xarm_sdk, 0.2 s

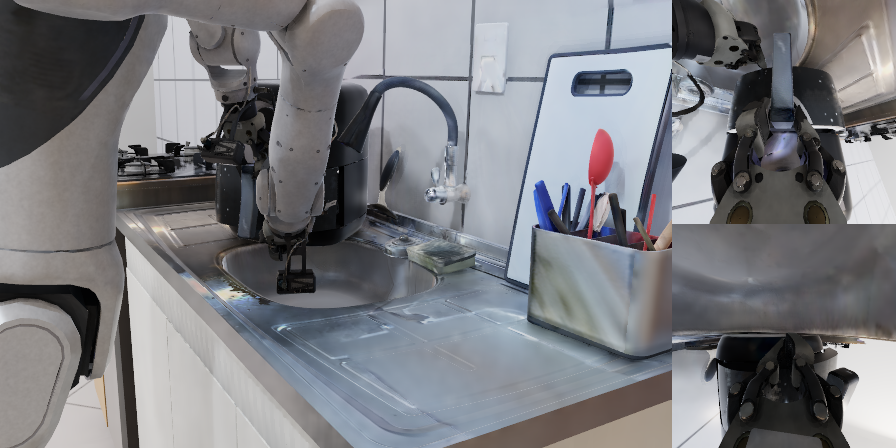R 389 201 -1, 26 76 -60, -94 33 0, 0. L 342 222 150, 26 24 -94, -63 77 2, 30. Camera -90 -913 320, 46 86 -22, 88 -47 0
right.set_servo_cartesian([389.3, 200.7, -0.8, 179.7, 53.0, -109.4])
right.set_gripper_position(0)
left.set_servo_cartesian([342.2, 222.3, 150.4, 178.7, 20.7, -141.1])
left.set_gripper_position(212)

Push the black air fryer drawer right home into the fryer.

right.set_servo_cartesian([392.9, 203.7, 6.1, 179.7, 53.6, -109.6])
left.set_servo_cartesian([348.3, 225.1, 151.4, 179.2, 20.9, -141.1])
left.set_gripper_position(0)
